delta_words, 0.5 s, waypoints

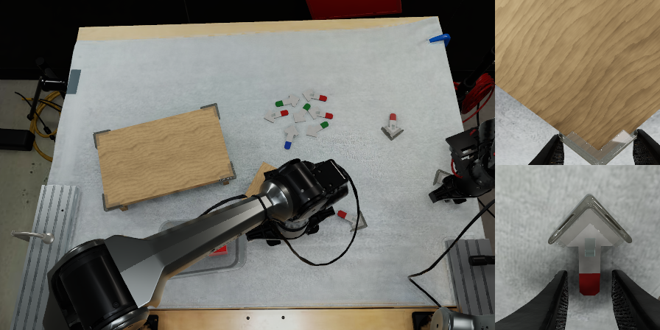R 402 823 250, 0 100 0, 93 0 36, 29. L 58 778 165, 0 100 -1, 96 0 29, 44. Camera 837, -2 93 36, 100 2 0

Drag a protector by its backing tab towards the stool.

R right 0 close 29 L up 5 away 4 tipaway 1 open 17
